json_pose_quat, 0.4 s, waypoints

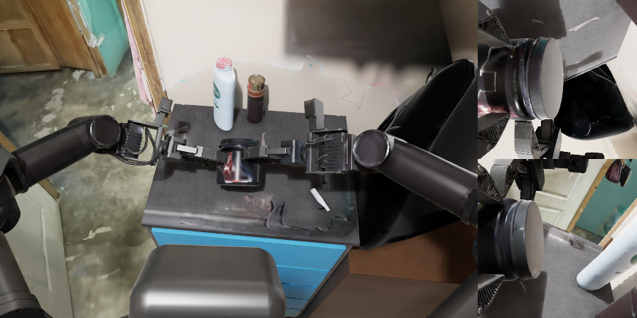R 524 -31 124, 25 80 -55, 39 -60 -70, 85. L 512 42 108, 7 -93 -36, -42 -36 84, 82. Camera 0 -48 867, 57 5 -82, 10 -100 0
{"right": {"position": [0.524, -0.031, 0.124], "rotation": [0.429, -0.872, -0.123, -0.201], "gripper": 0.085}, "left": {"position": [0.512, 0.042, 0.108], "rotation": [0.546, 0.809, -0.156, 0.150], "gripper": 0.082}}

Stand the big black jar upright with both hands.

{"right": {"position": [0.526, -0.045, 0.130], "rotation": [0.405, -0.843, -0.163, -0.314], "gripper": 0.080}, "left": {"position": [0.522, 0.021, 0.113], "rotation": [0.537, 0.771, -0.245, 0.238], "gripper": 0.077}}
